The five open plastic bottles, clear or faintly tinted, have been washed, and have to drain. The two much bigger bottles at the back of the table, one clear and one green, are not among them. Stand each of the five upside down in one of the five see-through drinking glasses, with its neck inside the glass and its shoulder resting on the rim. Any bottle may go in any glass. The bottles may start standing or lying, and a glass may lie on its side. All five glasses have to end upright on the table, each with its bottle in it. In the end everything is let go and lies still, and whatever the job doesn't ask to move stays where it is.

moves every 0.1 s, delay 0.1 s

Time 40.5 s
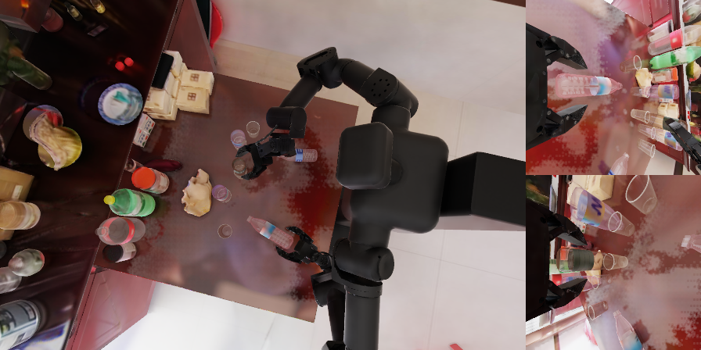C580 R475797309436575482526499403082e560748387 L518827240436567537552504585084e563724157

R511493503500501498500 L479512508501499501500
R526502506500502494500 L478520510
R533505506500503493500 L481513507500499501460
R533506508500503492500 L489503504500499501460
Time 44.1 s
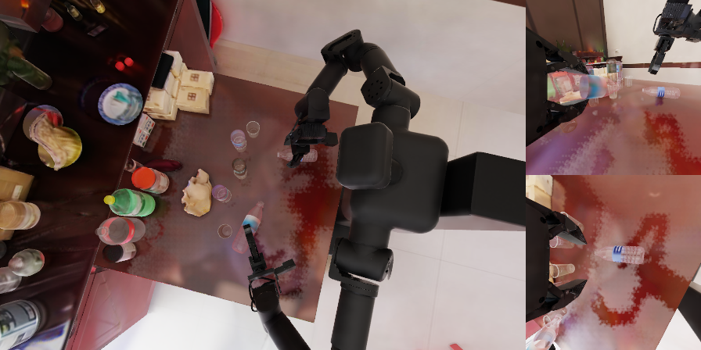C580 R525808324473596490508492401084e581743401 L484799250471536589504593464058e541710158

R507502505500501497500 L489487500494512515490
R507503505 L489487500494512515490
R507503505500501498500 L489487499494512515490
R508503505500502497500 L489488499493512515490
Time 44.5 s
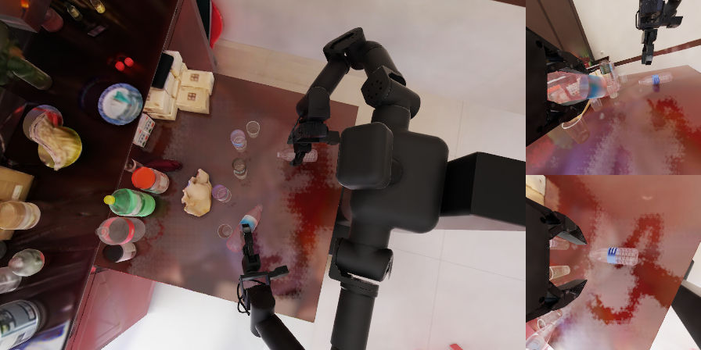C580 R528809326477597490507492401084e583742402 L481795250479539590478588457058e540708159

R507503505 L489489500493512515490
R507503505501501498500 L489488501494512515490
R507502505500501497500 L489488501494511515490
R506503504500501497500 L488489500494511515490e501503500
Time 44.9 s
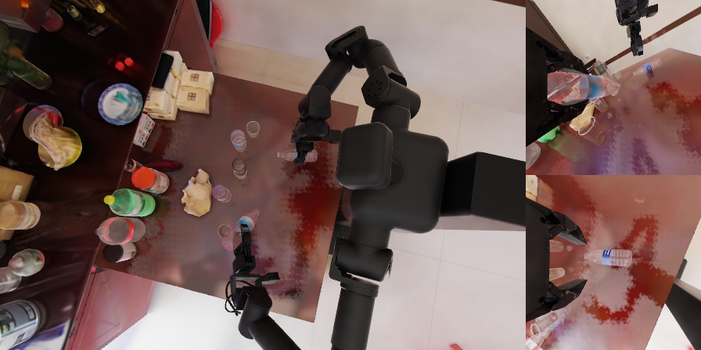C580 R532811327480598491505491401084e585741403 L478792250486545588453576454058e540708159

R506504505 L490489501493512515490
R507504504500501498500 L486486503494511515490
R508503505500501497500 L486487503494511515490e504519501
R507503504500502497500 L488490502494511515490e504521502
